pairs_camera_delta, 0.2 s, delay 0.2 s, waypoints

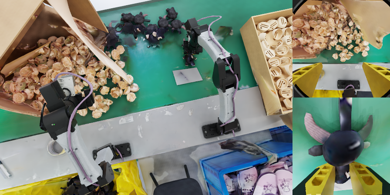R 252 -260 1154, 1 17 99, 100 1 -1, 28. L -284 -6 801, -11 -30 95, 98 -21 5, 94. Camera 1094, 0 -16 -99

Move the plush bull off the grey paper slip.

R: position x=+0 y=+1 z=+1 rotation rx=-0.5 ry=+0.3 rz=+0.4 grip=+42
